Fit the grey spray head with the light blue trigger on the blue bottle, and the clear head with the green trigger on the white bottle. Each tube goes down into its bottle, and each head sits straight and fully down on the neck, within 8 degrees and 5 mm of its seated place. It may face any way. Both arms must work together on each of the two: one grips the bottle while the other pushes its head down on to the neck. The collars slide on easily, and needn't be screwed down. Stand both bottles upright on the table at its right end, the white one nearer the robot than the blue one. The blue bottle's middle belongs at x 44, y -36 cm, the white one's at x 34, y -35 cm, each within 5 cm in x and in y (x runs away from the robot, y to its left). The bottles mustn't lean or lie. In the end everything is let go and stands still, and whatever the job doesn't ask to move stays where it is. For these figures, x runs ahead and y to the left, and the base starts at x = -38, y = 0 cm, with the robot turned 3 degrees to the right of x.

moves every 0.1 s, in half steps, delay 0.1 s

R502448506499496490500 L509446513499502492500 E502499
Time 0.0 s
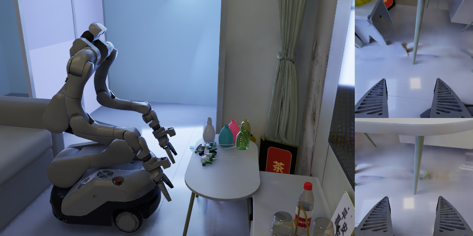C520 R492759647550586496492500400119e372653666 L496760756548588493491497400119e380653781 E500542

R505396512500494482500 L518392525500504482500
R497376516500492480500 L519370535502506480500
R493374517500490480500 L515370533500506480500
R496378526500488480500 L519368535501508482500
R499384534500488480500 L521368534501512484500
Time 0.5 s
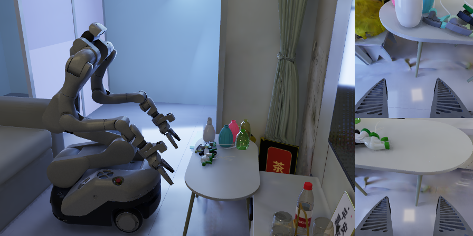C520 R494728649566575499499500400119e359651664 L503728763562578490486499401119e374649790 E500542

R505398560502484478500 L531368538501520488483
R513408579504480478500 L537370539501526494483
R518420597504478478500 L548366542502530496476
R523426608504476478500 L552362542502532496484
R525430610504474478500 L554362544502534496476
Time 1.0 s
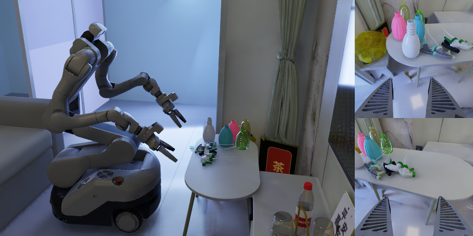C520 R499705671579560515516502401119e350648661 L512695772562574475464499407082e383639810 E500542

R527428608504476476500 L556362546502534498484
R526434598502478478500 L552376548504530498479
R525442586502480480500 L548384546504526496487
R519460557501486486500 L535418531504518496491
R511476535499492492500 L524446522504510498500e525438532
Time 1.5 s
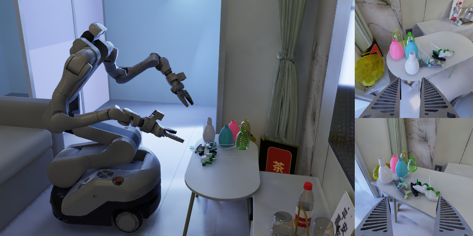C520 R504690694584545531534501406119e349647659 L523667781555574461442500419049e399620830 E500542

R505488518 L511474507e511464517
R504494506 L509488511
L504496504
L504498504
L502498502
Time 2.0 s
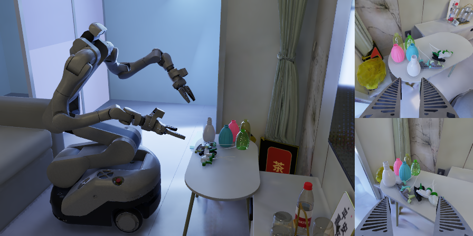C520 R505688696584544532536500407119e350648658 L524664782554574460440500420048e402614833 E500542

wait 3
B504497500
B508494502
B512492502
B516489503
B517488503
B518487503
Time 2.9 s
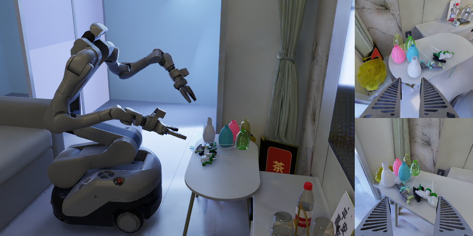C520 R508688695584544532536500407119e353648656 L526664781554574460440500420048e403614831 E500542

B518487504
B518487504
B518486504
B518486504
B519486503
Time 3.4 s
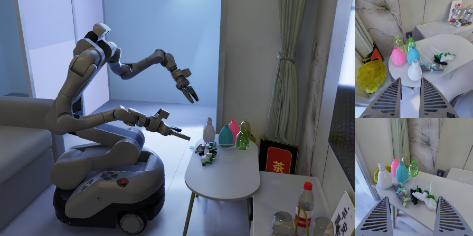C520 R513688692583544533537500407119e358648652 L530664778555574460441500419048e407614827 E500542

B519487503
B519487503
B518487504
B518487504
B518487504
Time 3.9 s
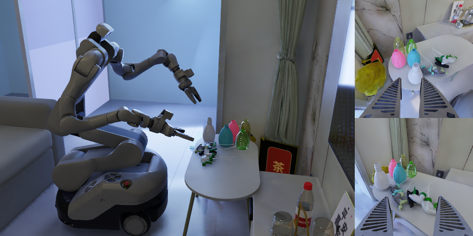C520 R518688689583544534538500407119e363648648 L534664775555574461442500419048e411614824 E500542

B518487504
B518486504
B518486503
B518486503
B518487504
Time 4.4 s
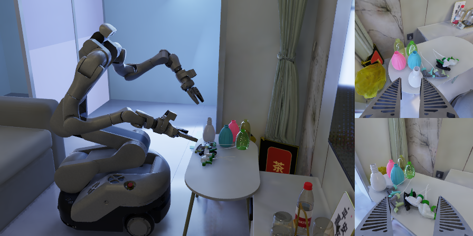C520 R523688686583544535539500408119e369648644 L539664773555574461443500418048e414614820 E500542

B518487504
B518487504
B518487504
B518486503
B518486503
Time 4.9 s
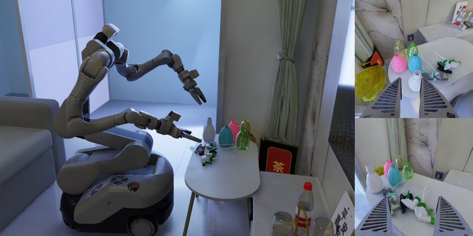C520 R528688683582544535540500408119e375648639 L543664770556574462444500417048e419614816 E500542

B518486504
B519487504
B519487504
B518487503
B518487503
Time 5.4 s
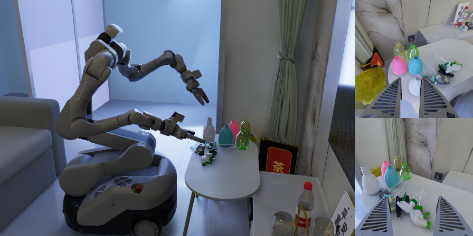C520 R533688681582544536540500408119e379648635 L547664768556574462444500417048e422614813 E500542

B518487504
B518487504
B518486504
B518486504
B518486504
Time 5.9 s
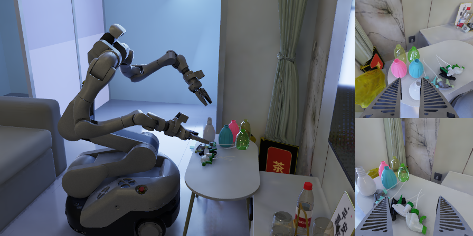C520 R538688679582544537541500409119e385648632 L551664765557574463445500416048e426614810 E500542

B514489502
B510492501
B506495501
hold
hold
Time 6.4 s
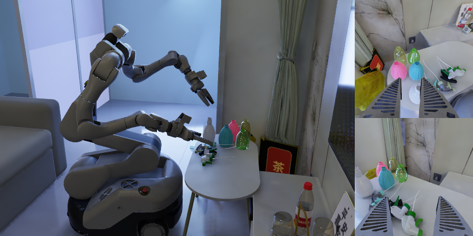C520 R541688677582544537541500409119e390649630 L554664764557574463445500416048e428614807 E500542

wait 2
R511502546498494502500
R524506592496488506500
R538502605496488508494
R544498605496490506494
R544496607496490506494
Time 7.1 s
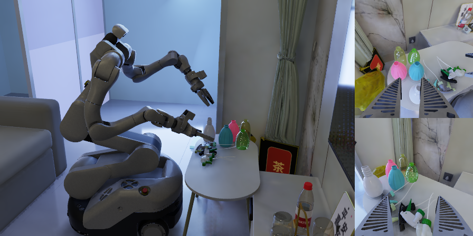C520 R546691702574550544551501414112e404652637 L554664764557574463445500416048e428614807 E500542

R544498607494488508500
R544502599494490506495
R542504589496492504500
R533512563498494502500
R531518541
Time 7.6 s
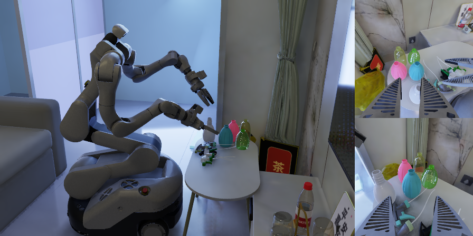C520 R553694723568556548558500419107e420652646 L554664764557574463445500416048e428614807 E500542

R520514522
R510508512
R506502504
hold
R502496502
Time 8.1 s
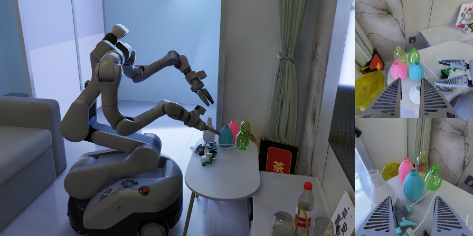C520 R556697725568556548558500419107e425651649 L554664764557574463445500416048e428614807 E500542

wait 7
R522520518500498502500
R547538535
R561542541
R563540539
R553530531
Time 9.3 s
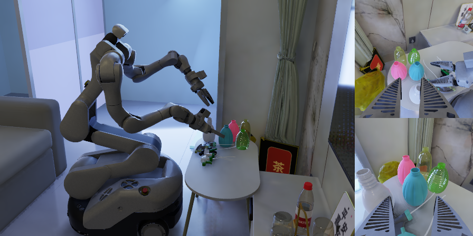C520 R567707734567556549559501419107e434648654 L554664764557574463445500416048e428614807 E500542

R542520523
R530514515
R522510512e532492497
R520510510e532494493
R522512506
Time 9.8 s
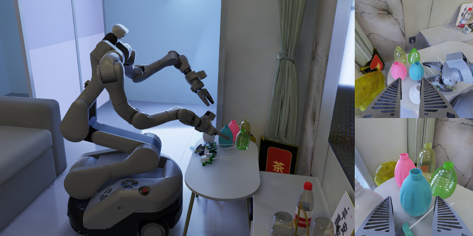C520 R573710738567556549559501419107e442645657 L554664764557574463445500416048e428614807 E500542

R520512508
R516510514
R516508514
R516508512
R514506508e524492496
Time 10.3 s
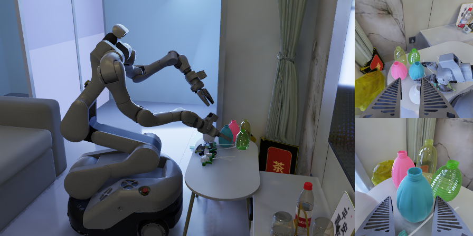C520 R577714742567556549559501419107e448643658 L554664764557574463445500416048e428614807 E500542

R510504504e522496490
R510502496498500500466
R506500496498500500466
R500500498500500500484
R498502500500500500485
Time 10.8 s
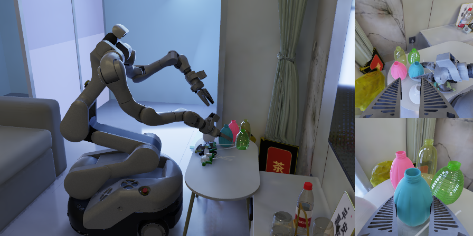C520 R578714742567556549559501419088e451642658 L554664764557574463445500416048e428614807 E500542

R498502500500500500485
R496504500
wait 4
R494468488 L500500496
R488436478 L500504494
R481428452 L500512480504500506500
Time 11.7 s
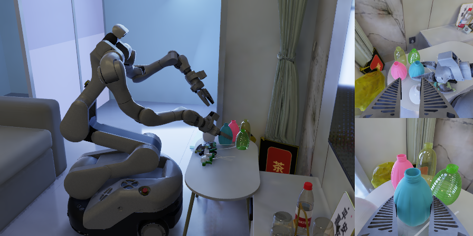C520 R577707741567555549559501419088e448644654 L554664763557574463445500416048e430613807 E500542

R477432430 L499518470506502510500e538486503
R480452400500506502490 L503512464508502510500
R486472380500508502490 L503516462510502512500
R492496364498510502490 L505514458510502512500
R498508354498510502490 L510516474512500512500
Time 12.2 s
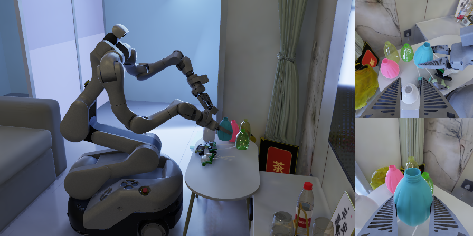C520 R574695716569555546555501416088e440651642 L552671751547582466443498418048e440607808 E500542

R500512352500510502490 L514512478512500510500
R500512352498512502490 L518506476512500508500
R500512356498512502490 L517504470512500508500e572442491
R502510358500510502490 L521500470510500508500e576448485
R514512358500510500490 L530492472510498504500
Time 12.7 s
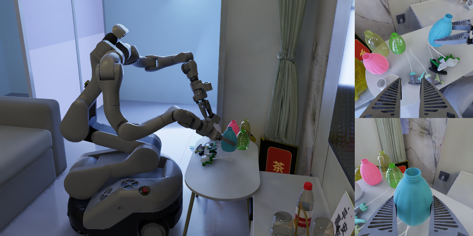C520 R575696679573556539546502411088e434653626 L550681741534590474442499419048e457594807 E500542

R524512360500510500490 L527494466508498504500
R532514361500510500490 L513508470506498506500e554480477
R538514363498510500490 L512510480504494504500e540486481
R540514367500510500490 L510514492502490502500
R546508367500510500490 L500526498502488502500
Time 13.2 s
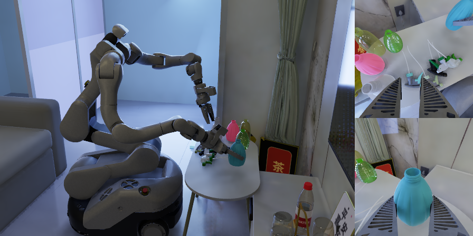C520 R583700644576556532538502407088e435652614 L553684735531593480445500416048e469591802 E500542

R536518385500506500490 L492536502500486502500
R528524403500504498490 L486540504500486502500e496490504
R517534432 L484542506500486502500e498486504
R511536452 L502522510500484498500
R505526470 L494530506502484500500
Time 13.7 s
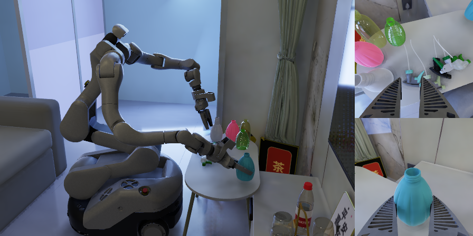C520 R588710623577556530535502406088e439650608 L551694736533593486458501409048e468592802 E500542

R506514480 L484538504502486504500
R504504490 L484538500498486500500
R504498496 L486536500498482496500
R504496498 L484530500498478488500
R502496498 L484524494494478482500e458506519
